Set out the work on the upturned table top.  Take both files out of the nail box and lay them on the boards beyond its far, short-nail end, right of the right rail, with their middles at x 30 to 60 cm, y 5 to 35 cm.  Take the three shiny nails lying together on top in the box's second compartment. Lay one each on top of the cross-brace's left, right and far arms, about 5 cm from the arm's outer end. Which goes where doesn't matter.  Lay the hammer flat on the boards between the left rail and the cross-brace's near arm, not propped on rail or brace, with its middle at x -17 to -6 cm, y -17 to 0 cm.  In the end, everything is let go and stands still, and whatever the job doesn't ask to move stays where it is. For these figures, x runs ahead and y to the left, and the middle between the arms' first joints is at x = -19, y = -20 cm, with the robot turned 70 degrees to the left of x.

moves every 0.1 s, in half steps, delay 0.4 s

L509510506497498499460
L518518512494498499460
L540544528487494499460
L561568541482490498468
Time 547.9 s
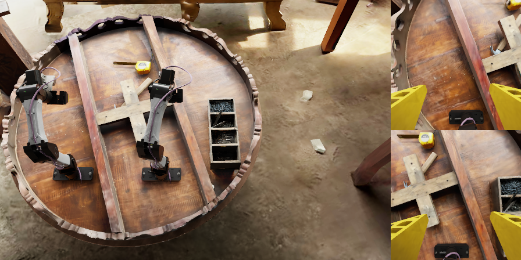C563 R466839466499589546600501500095 L331841463502589545600499498094

L579594558474484498477
L587606567473478499493
L590608575473472499500
L591610576474470500500
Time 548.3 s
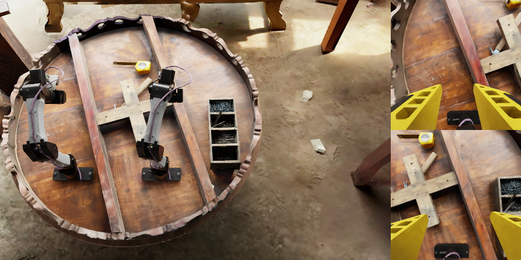C563 R466839466499589546600501500095 L336844465503591542600498497040

L592606573474470500500
L594598577476470499500
L594590577480472499500
L592592571480474499500
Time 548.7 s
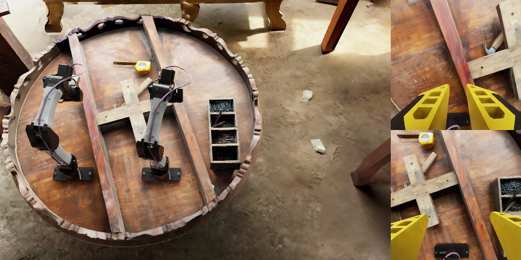C563 R466839466499589546600501500095 L352862475503597526600497501025

L579588551482478498500
L568582534483482499500
L550568517487486499500
L539558512494490499500
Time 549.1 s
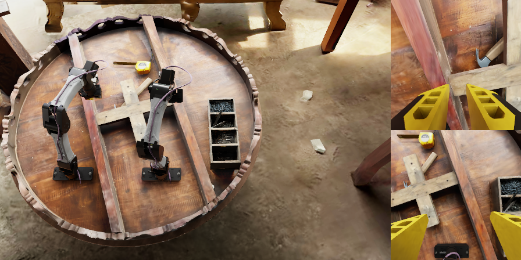C563 R466839466499589546600501500095 L368880488501599511599498512025

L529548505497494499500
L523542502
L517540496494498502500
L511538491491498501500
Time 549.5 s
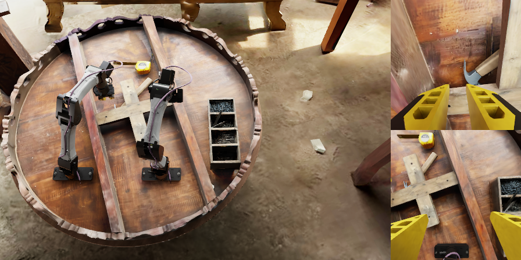C563 R466839466499589546600501500095 L379894495500600504598499519025

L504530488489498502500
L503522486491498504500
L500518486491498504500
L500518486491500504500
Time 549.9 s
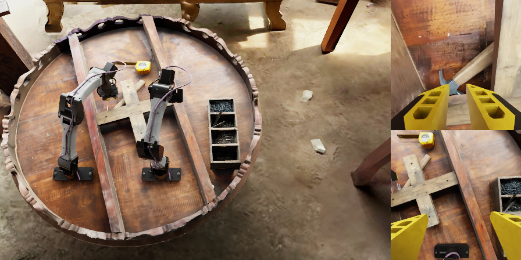C563 R466839466499589546600501500095 L383898497502600507598497520025

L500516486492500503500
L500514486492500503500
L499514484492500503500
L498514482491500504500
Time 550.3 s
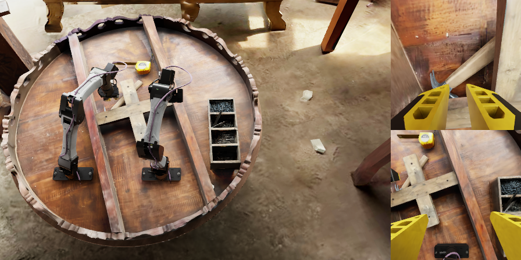C563 R466839466499589546600501500095 L383899497502600507598497521025

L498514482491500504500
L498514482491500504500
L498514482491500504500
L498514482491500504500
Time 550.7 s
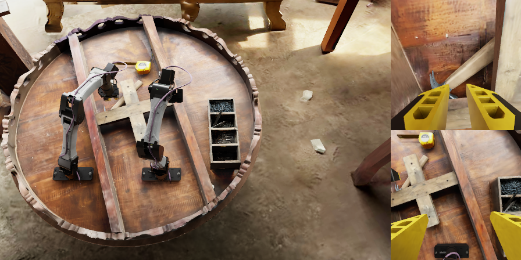C563 R466839466499589546600501500095 L383899498502600507598497521025

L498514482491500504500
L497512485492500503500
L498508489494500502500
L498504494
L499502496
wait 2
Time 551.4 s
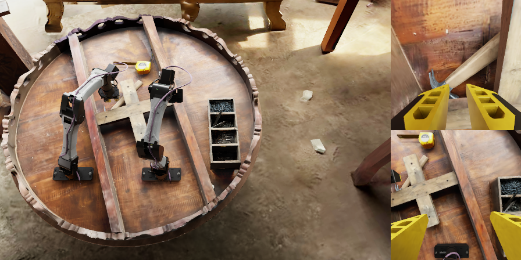C563 R466839466499589546600501500095 L383901496501600504598498521025

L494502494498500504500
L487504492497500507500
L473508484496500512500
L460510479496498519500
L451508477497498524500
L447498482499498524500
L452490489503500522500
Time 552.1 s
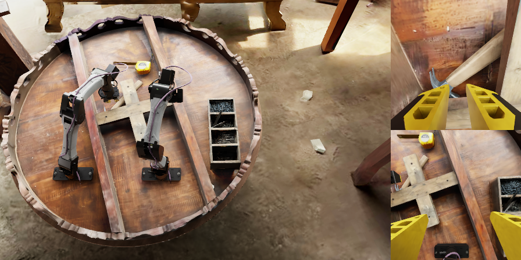C563 R466839466499589546600501500095 L383901495500600503598500521025

L457486493503500519500
L465480497506500516500
L471476500507500510500
L478474503507500507500
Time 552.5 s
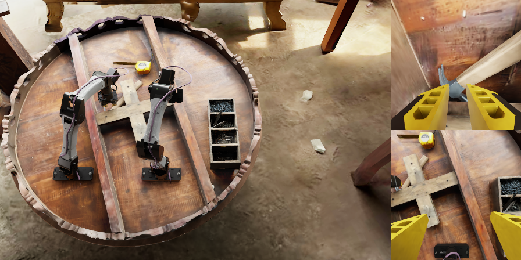C563 R466839466499589546600501500095 L378906490490599497597510520025

L484472506508500504500
L487468509509500503500
L488468508509500503500
L488468508508500502500
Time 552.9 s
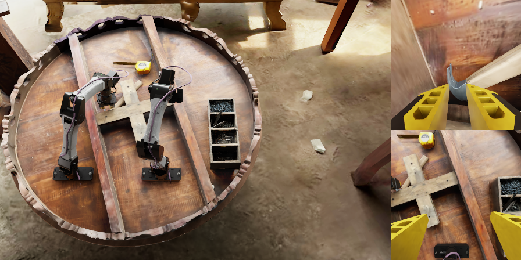C563 R466839466499589546600501500095 L374908489484599495597517520025

L488468508508500502500
L488468508508498502500
L490468507508500502500
L488468508508500502500
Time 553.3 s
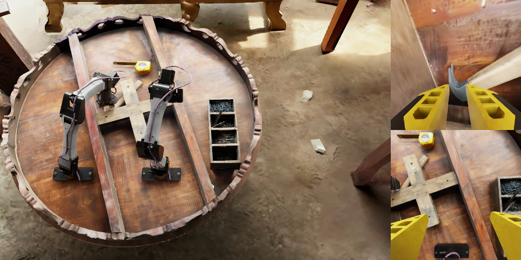C563 R466839466499589546600501500095 L374908488483598496596518520025

L488468508508500502500
L488468508508500502500
L488468508508500502500
L488468508508500502500
L490472507508500502500
L492478506
L492490503
L494500499
L496502501
L496502501
L496502501
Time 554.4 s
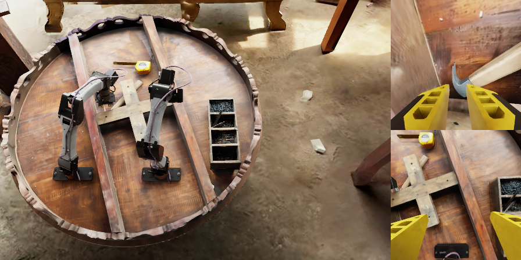C563 R466839466499589546600501500095 L373904489483598500596517520025

L496502501
L496502501
L496502501
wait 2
L496508501497502499489
L493512500497502499489
L491522501496506498493
L489530502498508497500
L492534506499510496500
L497534509501510494500
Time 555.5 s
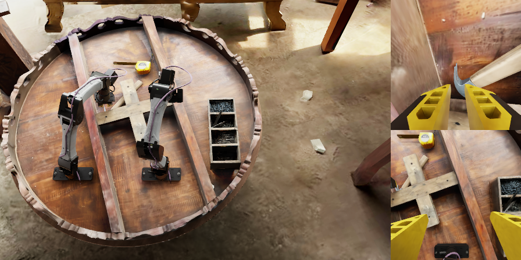C563 R466839466499589546600501500095 L372904490482598499596517521018

L501530512501508494500
L506528513503504493500
L507530510501504494500
L507532507
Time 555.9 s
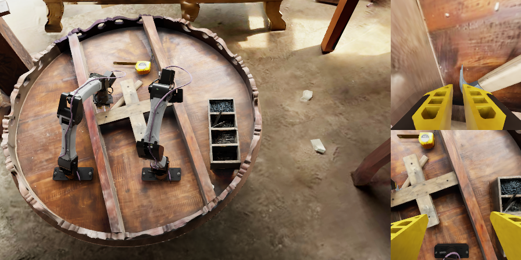C563 R466839466499589546600501500095 L369907488482598497597519518014

L506530506
L506530506
L507530503
L507532503
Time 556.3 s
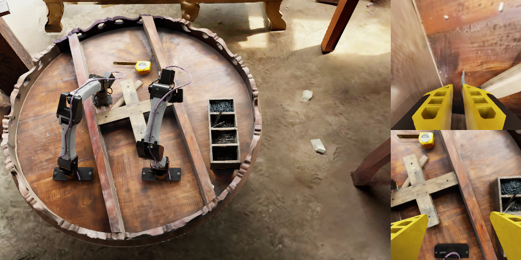C563 R466839466499589546600501500095 L368909489482598498597518516014

L507532503
L507532503
L507530503
L507532503
L507532503
L507532503
L507530503
L507530503
L507522503
L508512502
L509504503
L509494503
L509492503
L511490505
L511492505
L511496505
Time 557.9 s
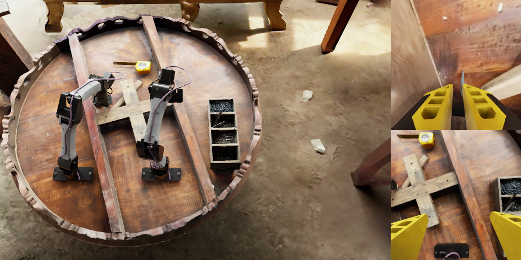C563 R466839466499589546600501500095 L368910489482598499597518515014

L511498505
L512498507
L512498507
L512498507
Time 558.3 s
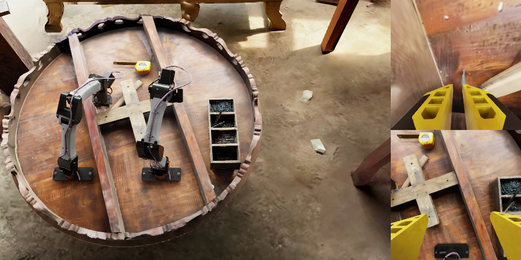C563 R466839466499589546600501500095 L368909489482598498597518515014

L512498507
L512498507
L512498507
L512498507
L508500504
L506504501
L503506498
L503506498
L502506499
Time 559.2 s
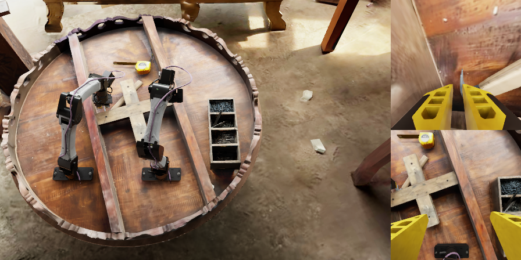C563 R466839466499589546600501500095 L369908490483599499597517515014

L502506499
L502506499
L503506498
L502506499
L502504499
L502504499
L502504499
L502504499
L503504501
L502504499
L503508501
L504512502
L505518504
L505524504
L505530504
L505536504
L504536502
L502536499
L502534496
L501534494
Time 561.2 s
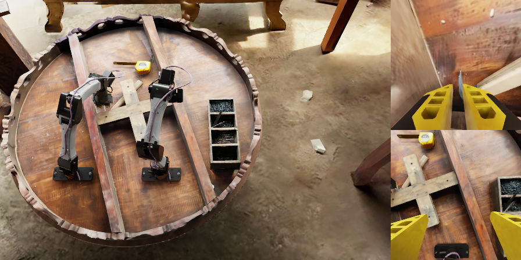C563 R466839466499589546600501500095 L369908490484599499598516515014

L500532493
L501530490
L501530490
L501530490
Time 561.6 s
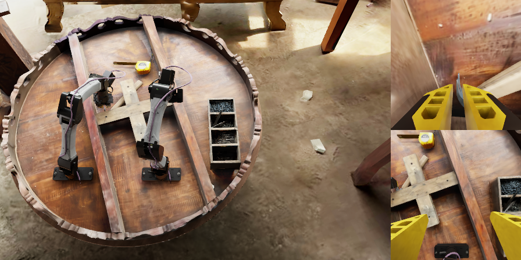C563 R466839466499589546600501500095 L370909492485599500598515516014

L499528491
L499528491
L499528491
L501528490
L501528490
L499524491
L500518493
L500518493
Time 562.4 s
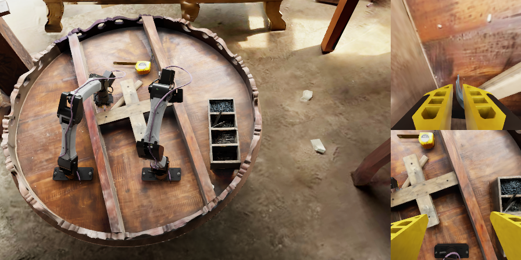C563 R466839466499589546600501500095 L370910492485599500598515516014

L500518493
L500516493
L501514494
L501514494
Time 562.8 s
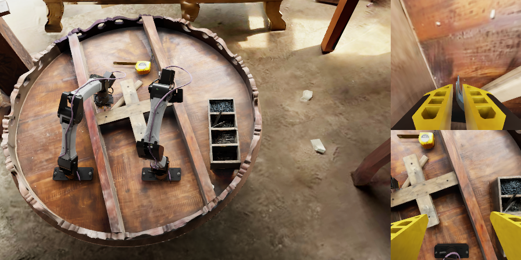C563 R466839466499589546600501500095 L370911491485599499598515515014

L499516496
L499514496
L501514494
L501514494
L501514494
L501516494
L501514494
L499514496
L499514496
L499514496
L500514493
L499516491
L499516491
L498514494
L499512496
L501510497
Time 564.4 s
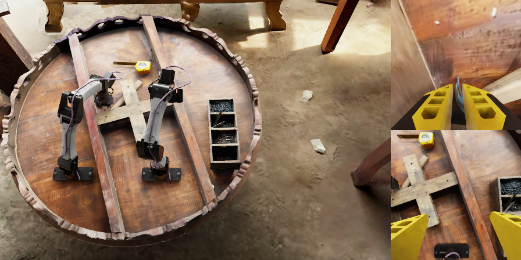C563 R466839466499589546600501500095 L370912491484599499598515515014

L499510496
L501508497
L501508497
L501508497
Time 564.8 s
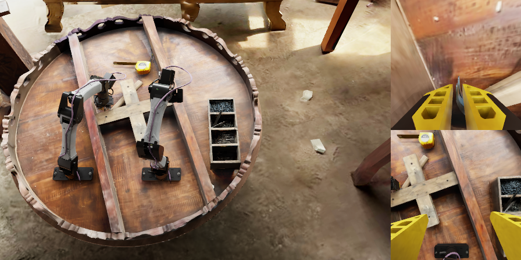C563 R466839466499589546600501500095 L369913490484599499598516515014

L501508497
L501508497
L499508496
L499506496
L499506496
L499502498
hold
L500502500500498500486
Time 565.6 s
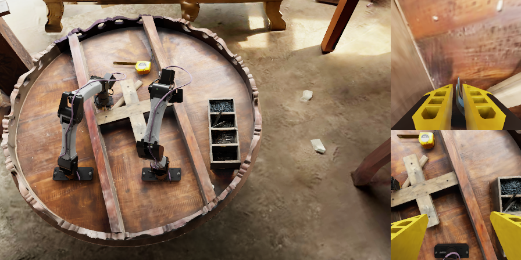C563 R466839466499589546600501500095 L369914490484599499598516515014

L500502500500498500486
hold
L499502498501500502495
L499502498501500502495
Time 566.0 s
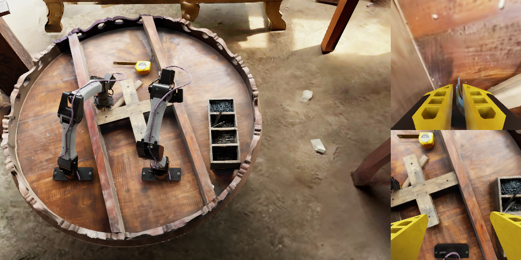C563 R466839466499589546600501500095 L369914490484599498598516515010

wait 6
L496502505
L492502510501504502495
L488500525501510502495
L485498539501518502495
L479498555501524502495
L473500561501526504495
L471500565499528506496
L470500563500528507496
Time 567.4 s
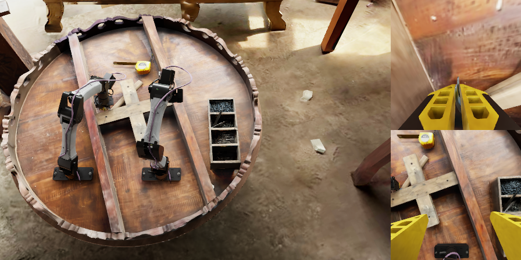C563 R466839466499589546600501500095 L369914491485599499598515513006

L469500559501528509496
L468500553499528510496
L469500547499524510496
L471500539499522510496
